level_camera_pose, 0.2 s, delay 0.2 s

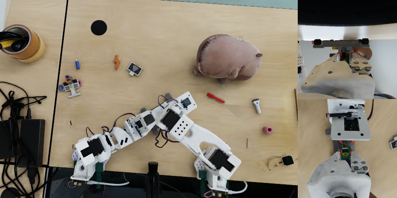R 32 589 28, -5 100 7, -49 -9 87, 19. L 12 634 22, 86 25 45, -46 -1 89, 21. Camera 669, 0 99 12, 100 0 0
R508647257495600507451491587019 L503659256586525545454499589021

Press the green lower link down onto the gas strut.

R508648256495600507451491586018 L504658255587524544455499589020
